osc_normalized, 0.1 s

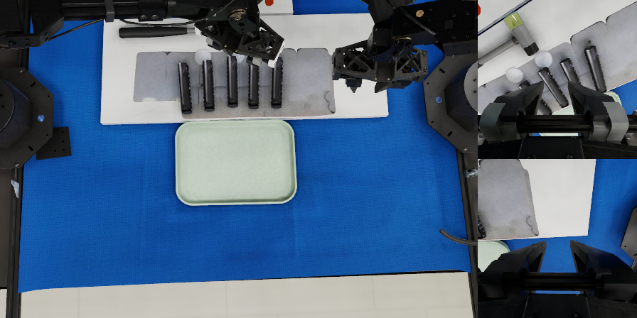R 21 -236 97, -4 0 -100, -7 -100 1, 36. L 92 -8 90, 4 -7 -100, -47 -88 4, 35. Camera -268 10 925, 19 -1 -98, -4 -100 0

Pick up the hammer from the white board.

[0.000, 0.000, 0.000, 0.000, 0.000, 0.000, -0.13, 0.034, 0.033, 0.006, -0.014, -0.005, -0.101, -0.14]
